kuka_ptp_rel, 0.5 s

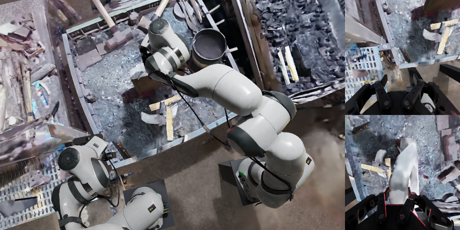R joints 30 34 -3 -84 1 119 -66, 636 26 312, 2 0 -100, 100 4 2, 58. L joints 21 -43 1 -172 4 129 22, 260 415 316, 0 3 -100, -5 -100 -3, 84. Camera 198 92 1304, 18 -5 -98, -25 -97 0

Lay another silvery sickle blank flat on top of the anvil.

R: PTP_REL {A1 -0.84, A2 5.74, A3 0.37, A4 6.90, A5 -0.13, A6 -1.09, A7 -1.67}
R: GRIP(18.1)
L: PTP_REL {A1 -6.63, A2 14.27, A3 -1.87, A4 4.09, A5 -0.95, A6 10.36, A7 5.14}
L: GRIP(83.3)
